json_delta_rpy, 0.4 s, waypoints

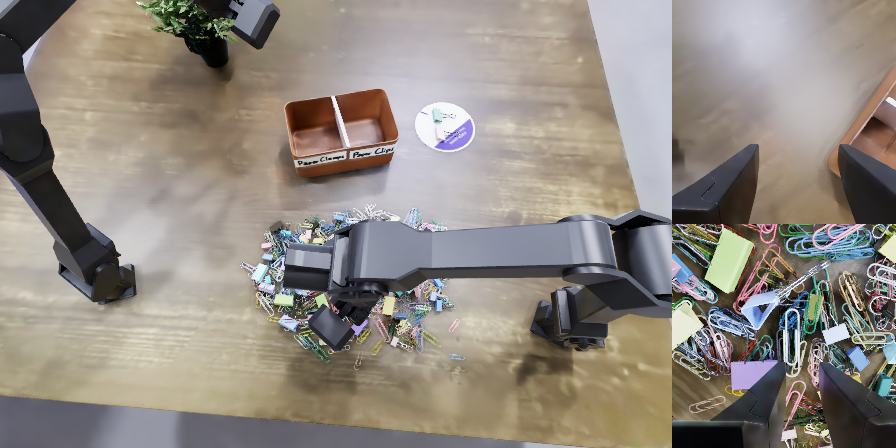R 3 -52 67, 0 0 -100, 81 -59 0, 16. L 404 167 248, 43 -31 -85, -58 -81 0, 38. Camera -108 -23 678, 37 4 -93, 9 -100 0

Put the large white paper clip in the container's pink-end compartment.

{"right": {"position": {"x": -4.9, "y": 0.1, "z": -43.2}, "rotation": {"roll": -0.3, "pitch": 0.0, "yaw": 0.7}, "grip": 0.20}, "left": {"position": {"x": -0.1, "y": -0.1, "z": -0.2}, "grip": 0.45}}
